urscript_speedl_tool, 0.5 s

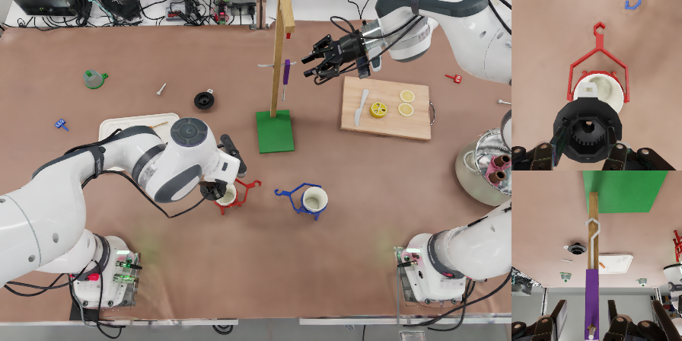R 148 765 632, -86 50 -7, 8 0 -100, 45. L -140 860 277, -1 100 2, 48 3 -88, 45. Camera 1045, -1 93 36, 100 1 0

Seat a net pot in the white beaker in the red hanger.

speedl(in_tool([0.000, 0.000, 0.001, 0.00, 0.00, 0.00]), a=5) # right
rq_move(119) # right
speedl(in_tool([0.003, 0.001, 0.025, 0.00, 0.01, 0.00]), a=5) # left
rq_move(242) # left
